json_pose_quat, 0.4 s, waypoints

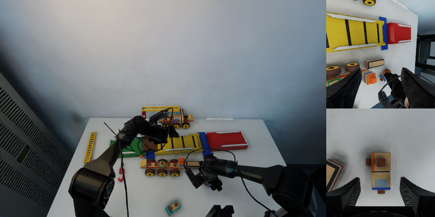R 204 -134 53, 13 -21 -97, -89 -46 -2, 61. L 336 57 213, 23 -63 -74, -1 -76 65, 64. Camera -112 80 872, 70 2 -72, 1 -100 -1
{"right": {"position": [0.204, -0.134, 0.053], "rotation": [0.059, 0.847, -0.517, 0.111], "gripper": 0.061}, "left": {"position": [0.336, 0.057, 0.213], "rotation": [0.345, 0.931, 0.035, 0.113], "gripper": 0.064}}

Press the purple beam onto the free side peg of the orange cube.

{"right": {"position": [0.207, -0.130, 0.074], "rotation": [0.025, 0.695, -0.714, 0.082], "gripper": 0.062}, "left": {"position": [0.339, 0.056, 0.213], "rotation": [0.348, 0.929, 0.040, 0.119], "gripper": 0.065}}
